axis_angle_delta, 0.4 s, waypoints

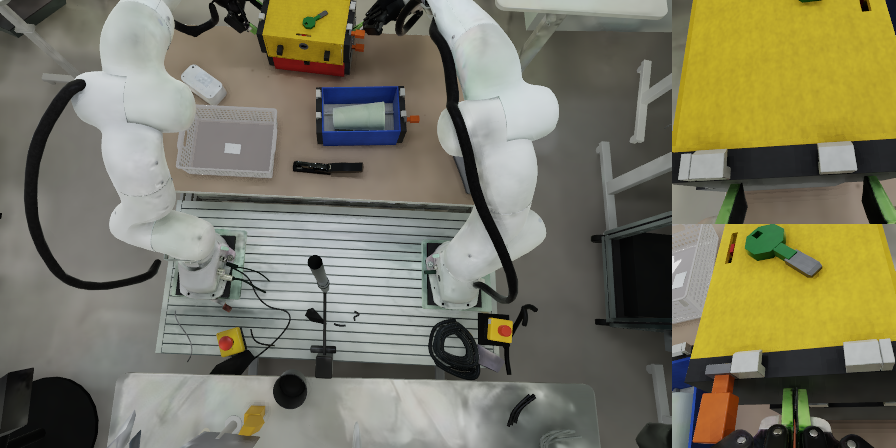R 634 -57 174, -9 77 -63, 96 -9 -26, 0. L 659 235 168, -7 -66 -75, -100 10 0, 78. Camera -173 -29 1164, 22 1 -98, 4 -100 0

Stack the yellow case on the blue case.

right position: -0.3 1.7 1.1; rotation: 0.70 -0.20 -0.69 1.0; gripper: 0.0
left position: -0.6 -1.9 1.2; rotation: -0.78 0.04 -0.62 1.0; gripper: 7.7
